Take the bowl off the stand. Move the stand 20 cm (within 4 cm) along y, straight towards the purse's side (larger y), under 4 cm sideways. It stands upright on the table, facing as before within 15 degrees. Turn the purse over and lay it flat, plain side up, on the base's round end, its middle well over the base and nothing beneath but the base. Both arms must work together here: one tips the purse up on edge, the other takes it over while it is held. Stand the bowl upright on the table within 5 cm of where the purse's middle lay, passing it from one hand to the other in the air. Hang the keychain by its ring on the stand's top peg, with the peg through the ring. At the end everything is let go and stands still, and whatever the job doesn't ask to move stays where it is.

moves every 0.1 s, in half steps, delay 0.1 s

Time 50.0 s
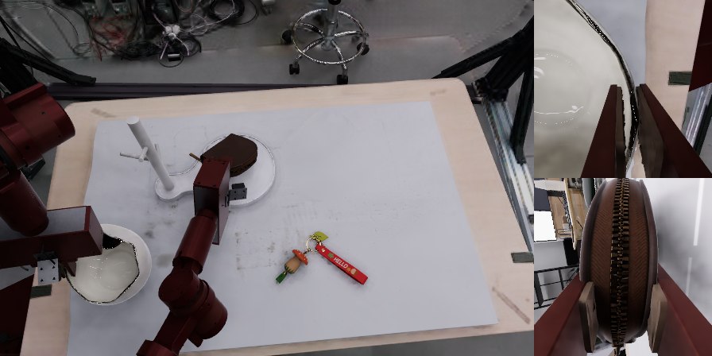C564 R481669340516542590492591459018e448623207 L418659284491597479403487482006e421527336

R502510505500500500514e478498516
R496502503
R498500499502500501494
R500500500500500500488
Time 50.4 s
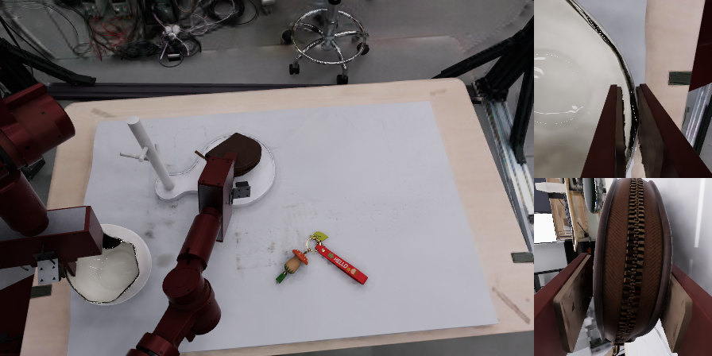C564 R482668341517540590492592460025e447622209 L418659284491597479403487482006e421527336

R500502500500500500494
hold
hold
hold
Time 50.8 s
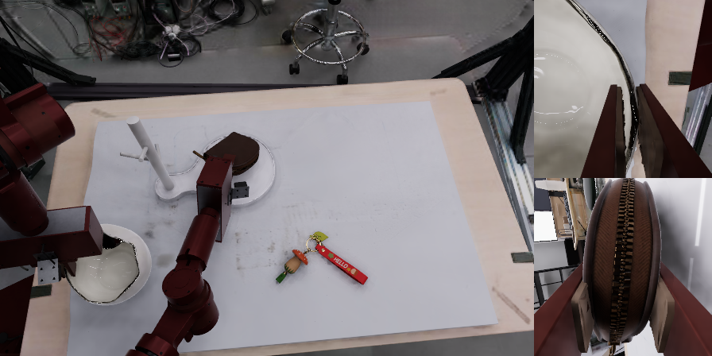C564 R482669341516540590492591460022e447622209 L418659284491597479403487482006e421527336

R500502500500500500512
R500502500500500500512
R500506500497500501517
R502508501495500502514
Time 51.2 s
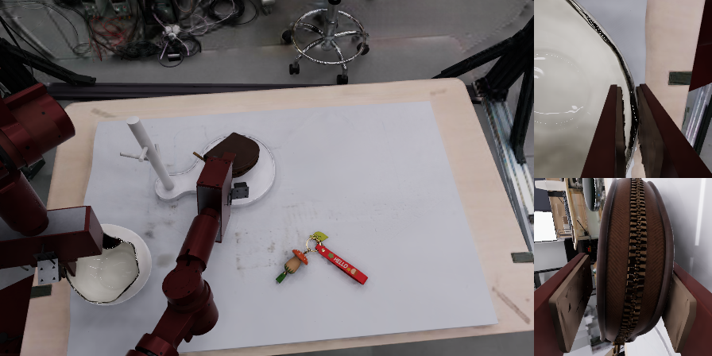C564 R482670340516541590492591460043e446622210 L418659284491597479403487482006e421527336

R500510496490500502513e483496511
R498508492486500501509e476498510
R493508478480500503500
R495504468476498503500
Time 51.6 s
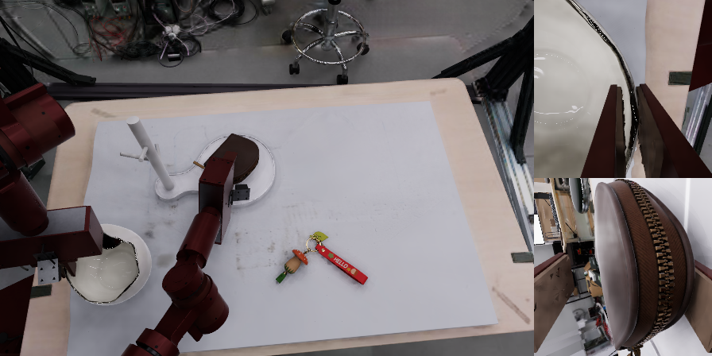C564 R482671339516551585489586451056e444622211 L418659284491597479403487482006e421527336

R495504468478498502500
R496500473486500501500
R497500485493500501500
R497500496e487500502
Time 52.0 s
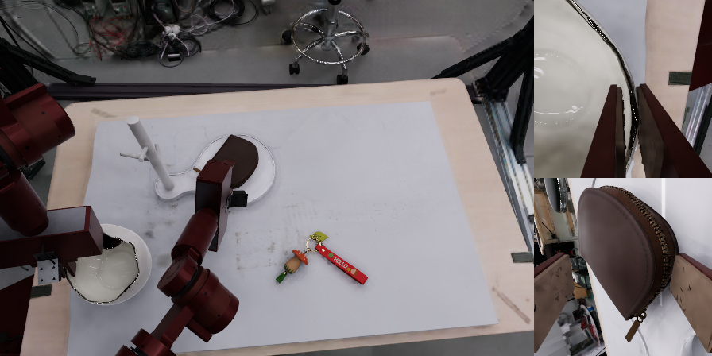C564 R481671333515560578488580441056e441622210 L418659284491597479403487482006e421527336

Re489500503
R496500503
hold
hold
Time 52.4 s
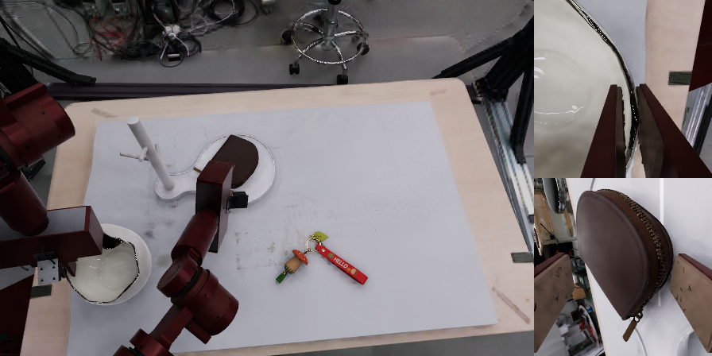C564 R481671333515560578488580441056e440623210 L418659284491597479403487482006e421527336

hold
R497492489
R496486478
R498478453498498495500
R499470434495494488500
R524484422480484469500
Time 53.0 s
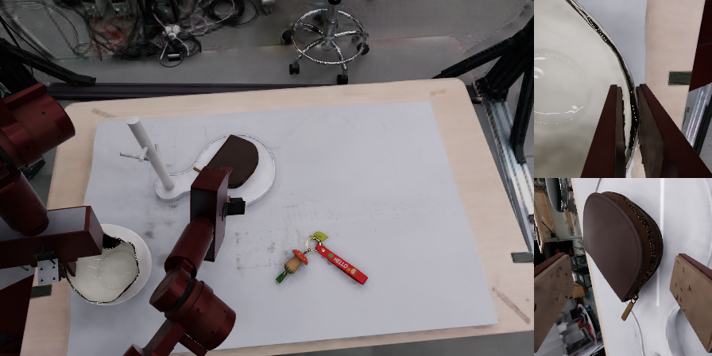C564 R480666324515561578493579440056e439626203 L418659284491597479402487482006e421527336

R547498416469474452500
R562506413463470442500
R569510412459468437500e527506467
R570508415459468437500e518506466
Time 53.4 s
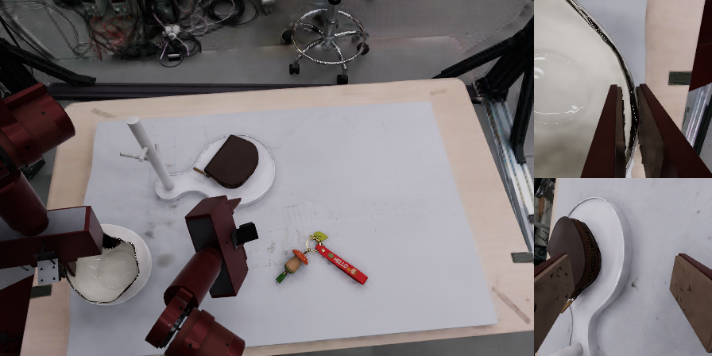C564 R492667306528571565538554425056e445628193 L418659284491597479403487482006e421527336

R568508416460470440500
R562508422464472444500
R557506431468474449500
R539506453478482465500e489506474
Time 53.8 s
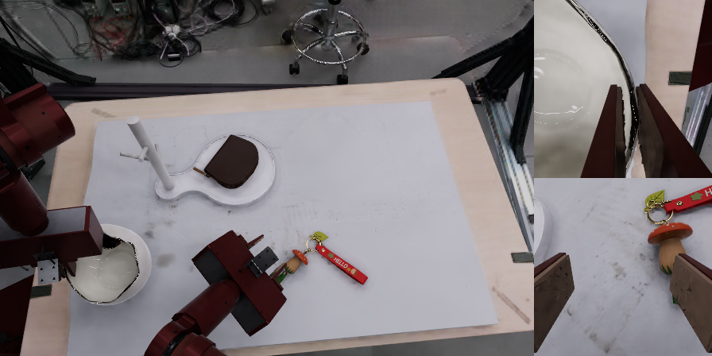C564 R503668292543572554565516426056e449629186 L418659284491597479403487482006e421527336

R524502472486490479500e472508492
R507502488495496493500
R502502496
hold
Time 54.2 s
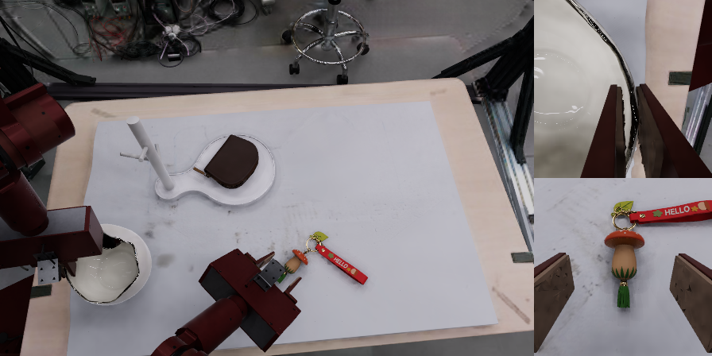C564 R508669286549571551572500430056e448630183 L418659284491597479403487482006e421527336

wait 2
R501508503500500500495
R504516505500502500495
R510532510500504500495
R515544515500506500500e476500528
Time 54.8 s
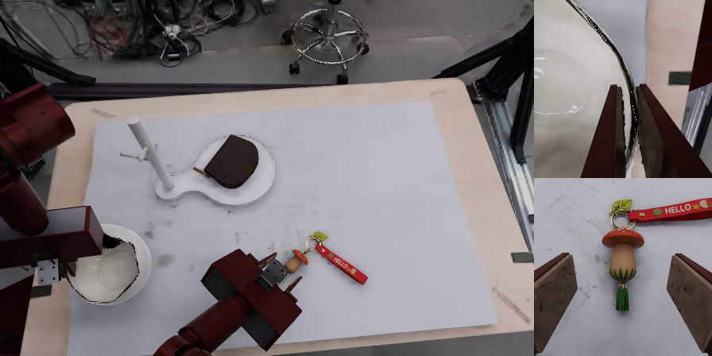C564 R509673287550571550571500429050e447630184 L418659284491597479402487482006e421527336

R517540516500504500493e474498532
R514534516501502503494
R513526514502500501494
R510518512
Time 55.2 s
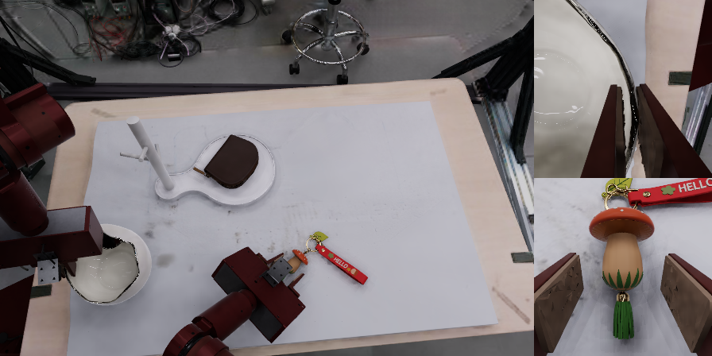C564 R512680289551571549569501428043e445630188 L418659284491597479403487482006e421527336

R503508506500500500468e490498515
R501502503500500500469e487500511
R499500502500500500488
R500500500500500500488
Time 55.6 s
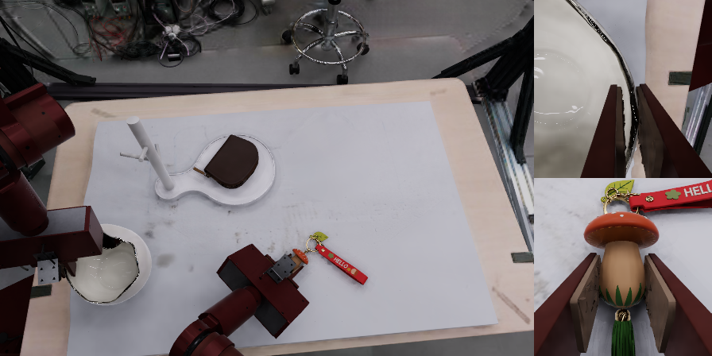C564 R513681291551570550569501428022e444629190 L418659284491597479403487482006e421527336

R500500500500500500488
hold
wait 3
R504486500
R507474499
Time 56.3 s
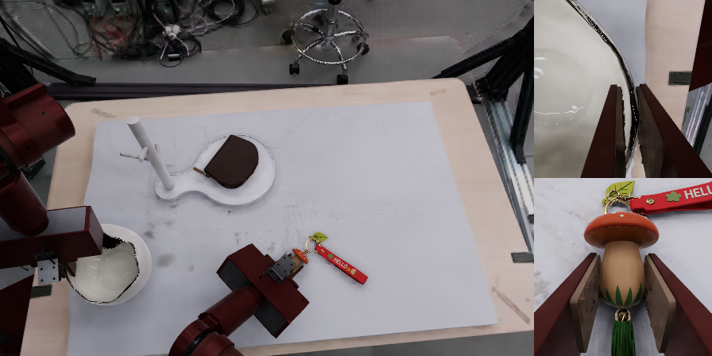C564 R513680291551571550570500428022e445629191 L418659284491597479403487482006e421527336

R515446501
R521422502e501492523
R518412505498494495490e498494521
R507412508498488490490
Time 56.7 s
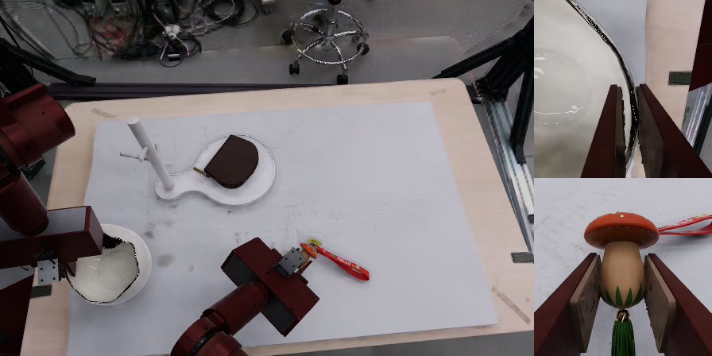C564 R517666291551570550571498430022e446628192 L418659284491597479403487482006e421527336

R490412510496472478490
R476412512496460466490
R459416512495450459490e503510456
R449418516494442452490e509508450
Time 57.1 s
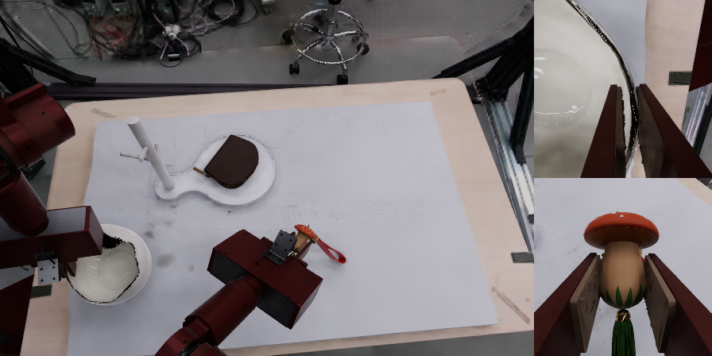C564 R512647294550560562585477453022e451628187 L418659284491597479403487482006e421527336

R444418515495440450490
R444418515493438449490
R444424515493438449490e556486459
R443430517493438449490e550484470
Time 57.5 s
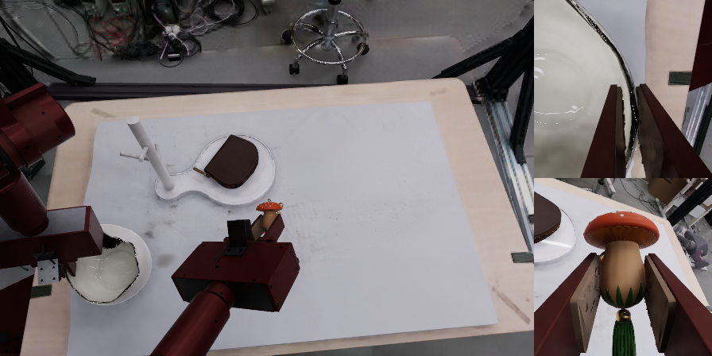C564 R500630298537547580581442497022e460627177 L418659284491597479403487482006e421527336

R440442520494438452490
R441450521493438449490
R441462521493440449490e522488510
R436470522494440452490e489504533
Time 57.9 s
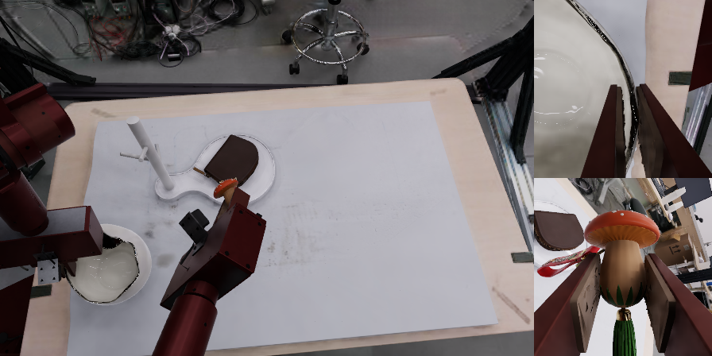C564 R488620302516541590551419529022e470623174 L418659284491597479403487482006e421527336

R433482523494438452490
R432486525494438452490
R439488524493444458490e465504579
R443488522495450463490e456502587
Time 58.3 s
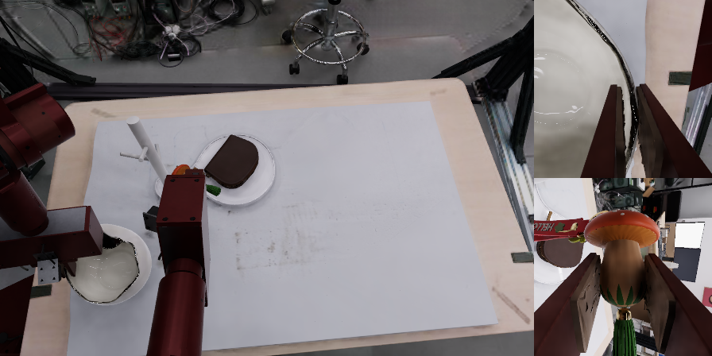C564 R473616307488546588493411546022e466623185 L418659284491597479403487482006e421527336

R460492515498466474490
R475494509499480486490
R489498503499492493490e483500523
R496498503e487502511
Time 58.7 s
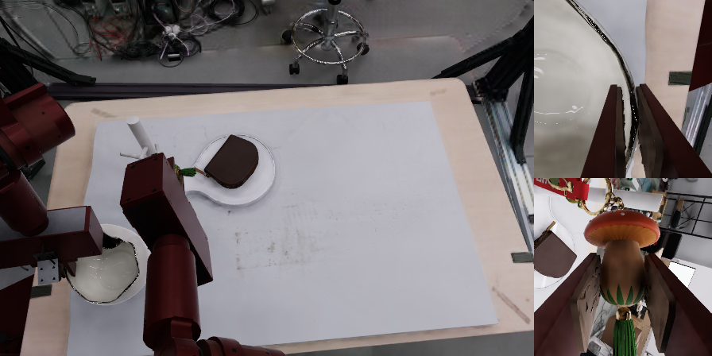C564 R467614309479549584473414544022e462623195 L418659284491597479403487482006e421527336

hold
hold
hold
hold
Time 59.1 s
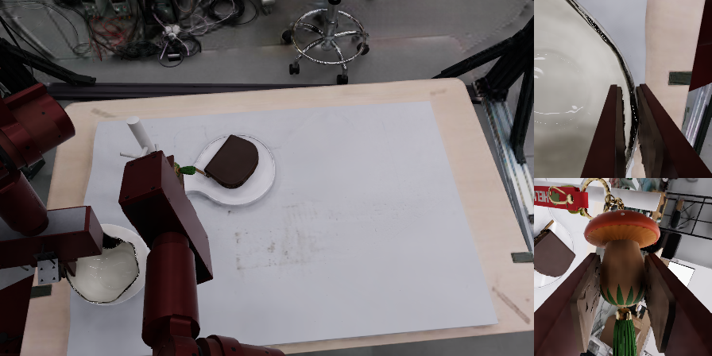C564 R467615309479550584473414544022e461623196 L418659284491597479403487482006e421527336

hold
hold
hold
hold
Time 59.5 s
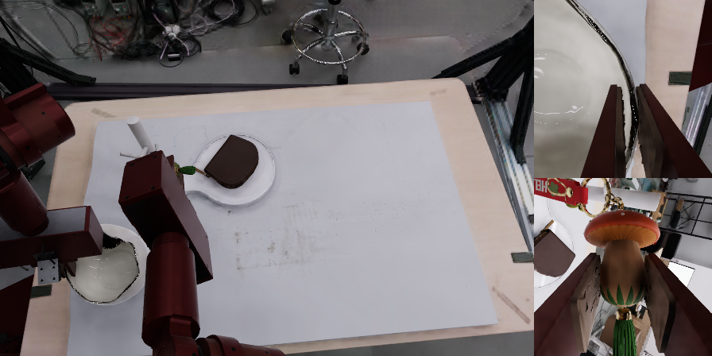C564 R467615309479550584473414544022e461623196 L418659284491597479403487482006e421527336

hold
hold
hold
hold
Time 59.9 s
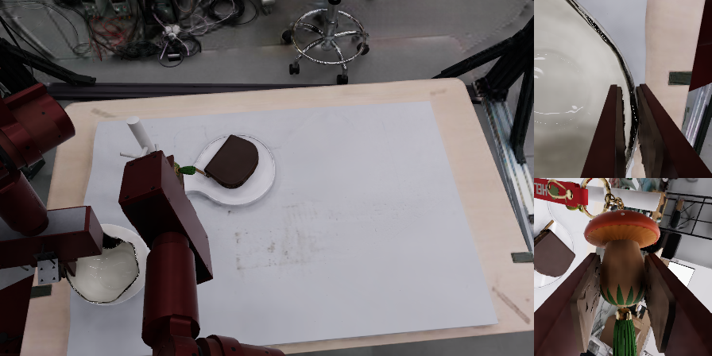C564 R467615309479550584473414544022e461623196 L418659284491597479403487482006e421527336

hold
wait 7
R494504506
R486510513
R480512516e454506527
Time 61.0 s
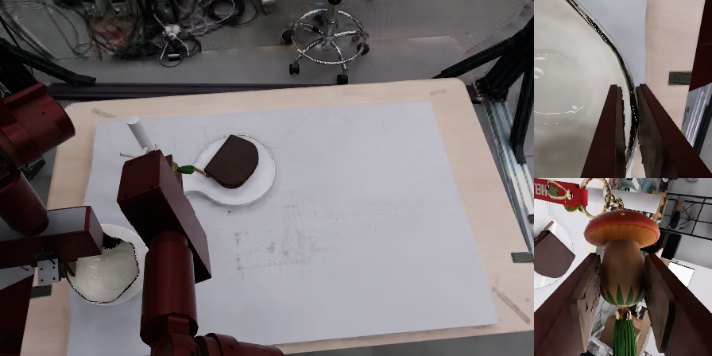C564 R466616310479550584473414544022e459623197 L418659284491597479403487482006e421527336

R478512520e443506535
R482508525
R490506527
R496510525e472496528
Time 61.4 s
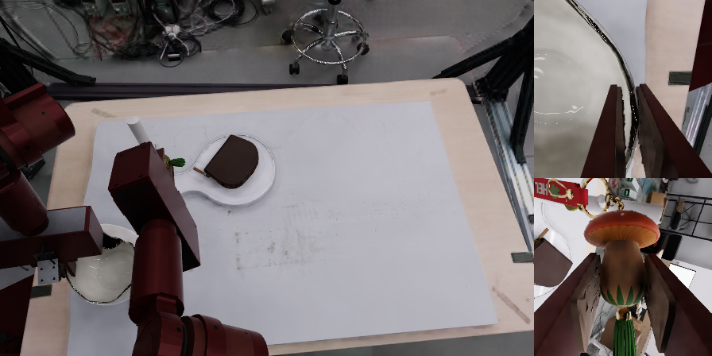C564 R462618315479550584474414544022e451624202 L418659284491597479403487482006e421527336

R494516524e465498527
R493522521
R496522520499500502490
R508532515496508516490
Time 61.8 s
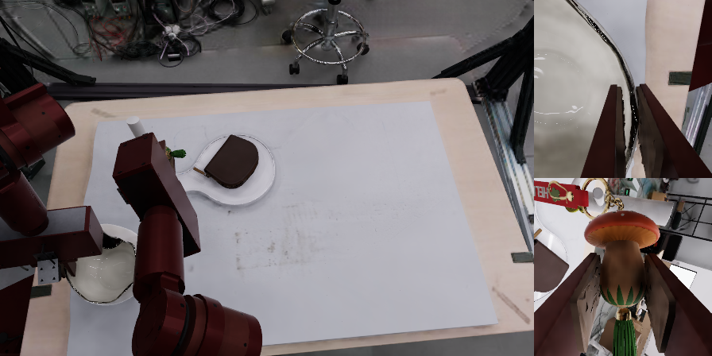C564 R462622320479550584474414544022e447623205 L418659284491597479403487482006e421527336

R515540510493516526490
R516544504493520535490
R516544500493522539490
R514546496494524545490
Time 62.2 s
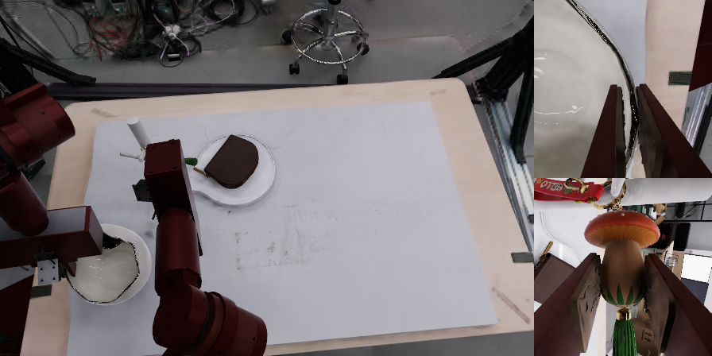C564 R465631321478549584501414551022e443624206 L418659284491597479403487482006e421527336

R507546495495526547490
R495546493496526550490
R486544492496524550490
R486532492496518537490
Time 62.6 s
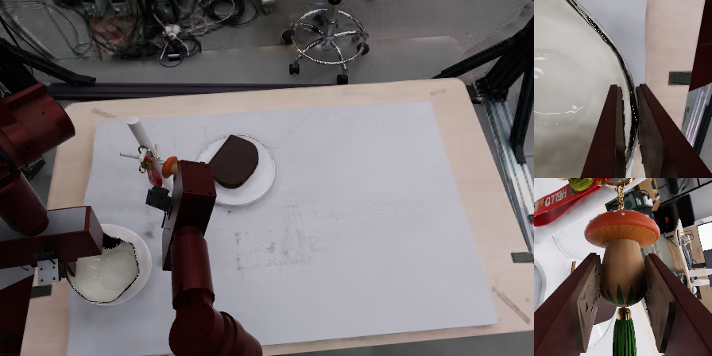C564 R465639320478545587537422550022e436625205 L418659284491597479403487482006e421527336

R491520495498512524490
R496510498501506512490
Re505504491
Re509504491
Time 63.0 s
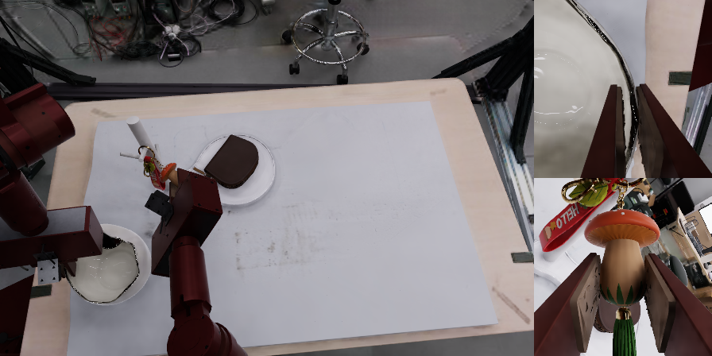C564 R463643319478542588552429547022e432626204 L418659284491597479403487482006e421527336

hold
hold
hold
hold
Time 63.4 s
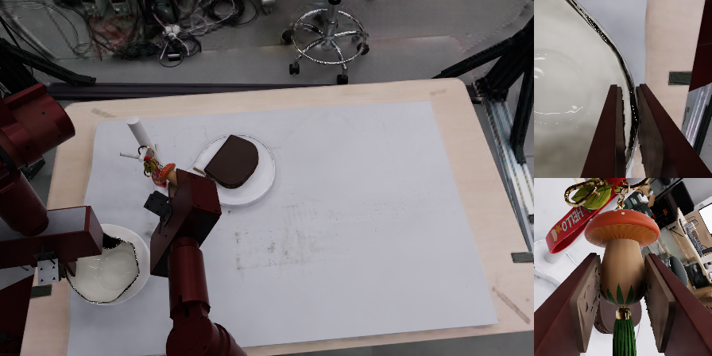C564 R463644319478542588552429547022e432626203 L418659284491597479403487482006e421527336

R500500500500500500524
R500500500500500500524
R500500500500500500509
hold
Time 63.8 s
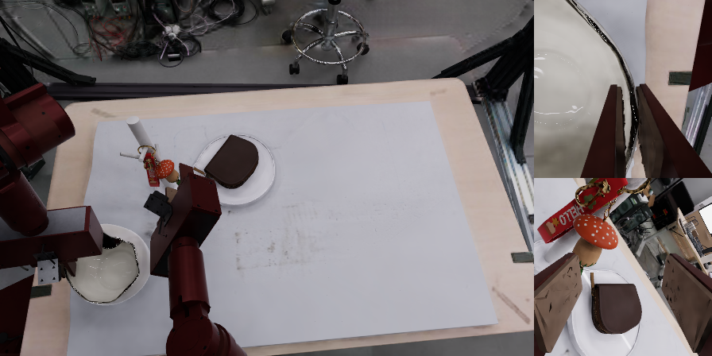C564 R463644319478542588552429547046e432626203 L418659284491597479403487482006e421527336

hold
hold
R501494489
R504490480
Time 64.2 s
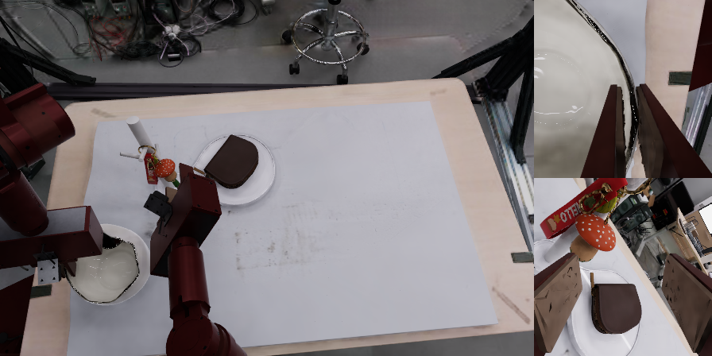C564 R464643319478542588552429547046e432626202 L418659284491597479403487482006e421527336

R509482457499502502507
R511474438498504504507
R496482418494520520500e469518438
R481490408489534537500e436518429
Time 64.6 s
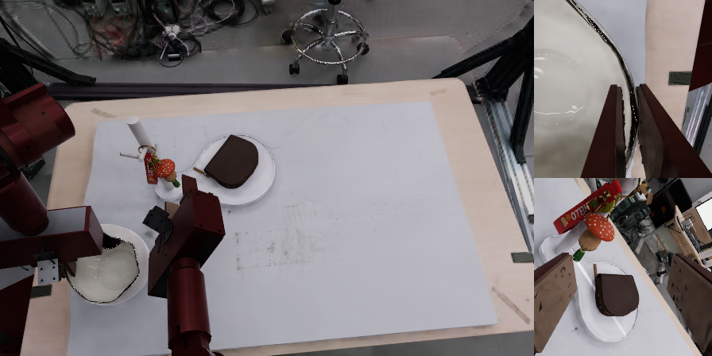C564 R465638306482542589561434544053e427628195 L418659284491597479403487482006e421527336

R464498402486542547495
R453502400483548552494
R443504420486538547492
R440502438490528540494e414482457
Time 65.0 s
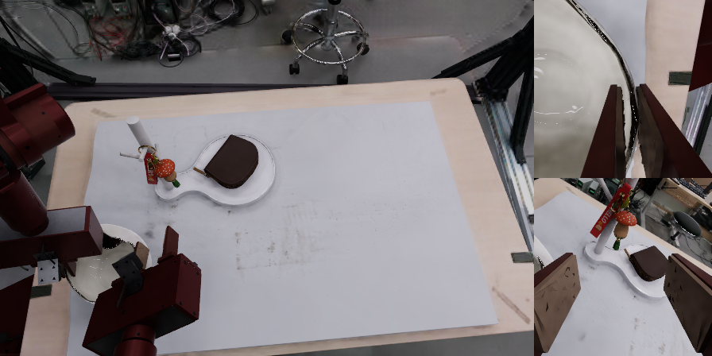C564 R457637289492546588588462528046e411629184 L418659284491597479403487482006e421527336

R454500462493516526495e453490461
R469502477495508513500
R487502491499504506500
R495502497
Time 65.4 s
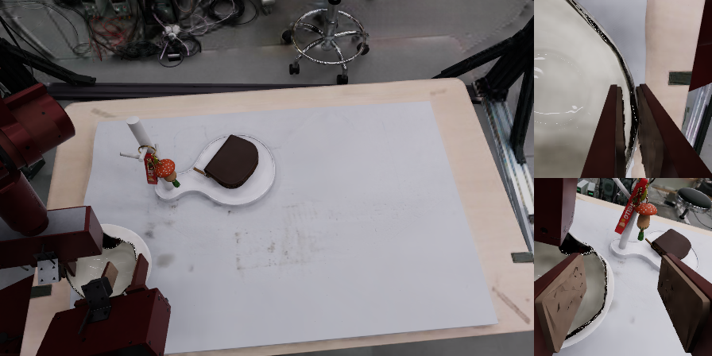C564 R448638281494549587596480519041e400626178 L418659284491597479403487482006e421527336

hold
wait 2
R502510505
R502520510
R500536518
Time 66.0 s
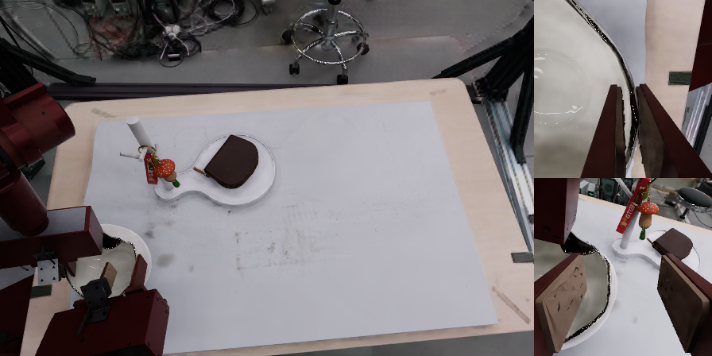C564 R449640282494549587596479519041e399626178 L418659284491597479403487482006e421527336

R498548524e511506488
R499546522500500500494e516508488
R501540519500500500494
R499532520500500500495
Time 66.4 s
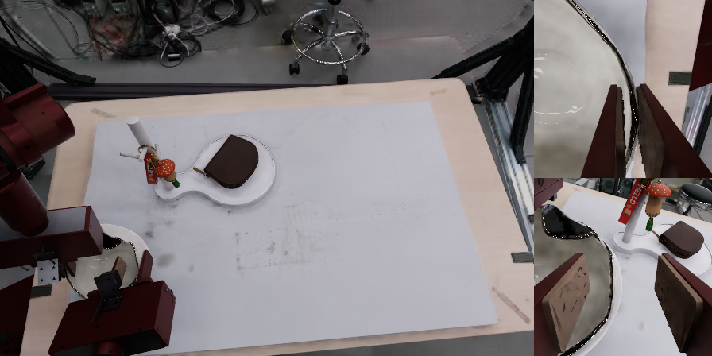C564 R448649287494549587596479519036e400627177 L418659284491597479403487482006e421527336

R497528519
R498524517
R500520513e514506494
R499510506500500500467e514506491
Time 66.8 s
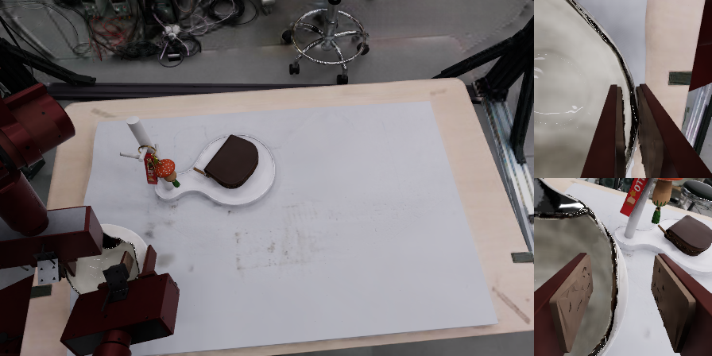C564 R448654290494549587596479519033e401627178 L418659284491597479403487482006e421527336

R500504500500500500467
R500502500500500500490
R502500501500500500491
R502500501500502500491
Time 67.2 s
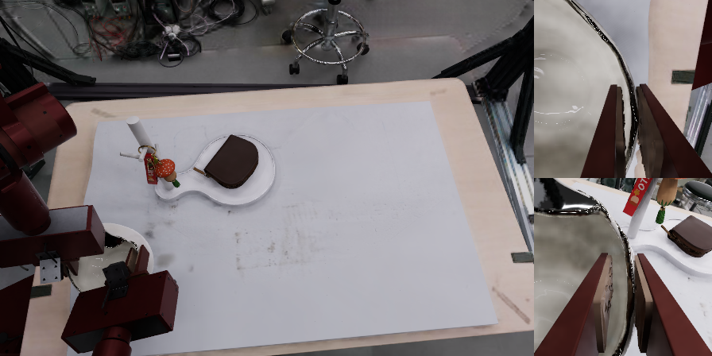C564 R447655291493549587596479520010e402627177 L419659284491597479402488482006e421526336

hold
hold
hold
hold
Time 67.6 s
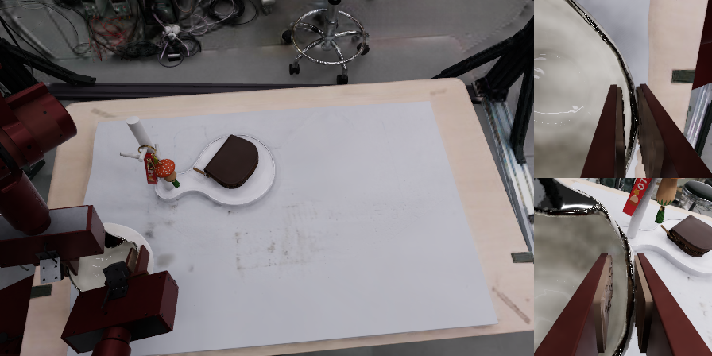C564 R447655291493549587596479519010e402627177 L419659284491597480402488483006e421526336

L498500499500498500522
L498500499500498500522
L500500500500500500509
hold
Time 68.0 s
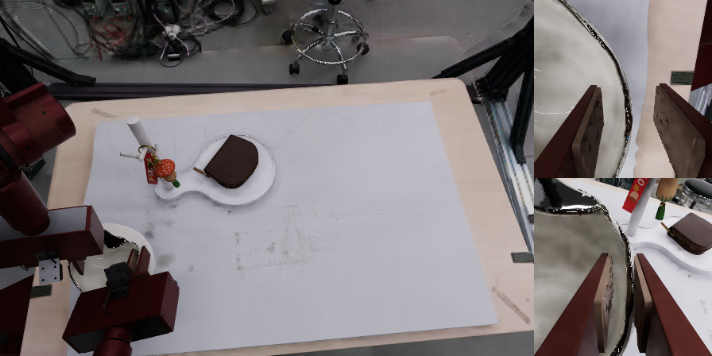C564 R448656290494550587596479519009e402627177 L418659284491597479402487482027e421526337

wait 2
L501486503
L501472503
L503450504500500500508
L502434505500500500508
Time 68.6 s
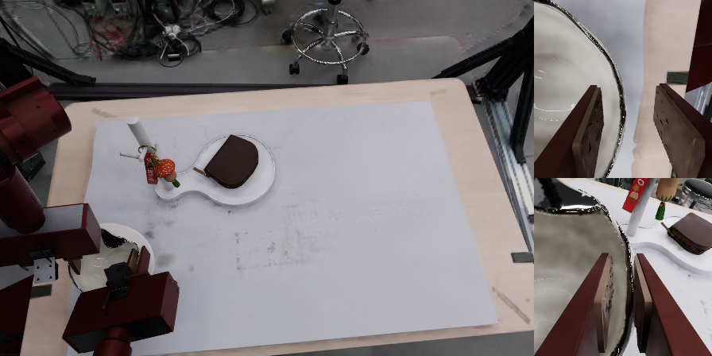C564 R448656290494549587596479519009e402627177 L418655284491597479402487483030e420523338

L505422507500500500505
L505416507
L505436507
L504458505
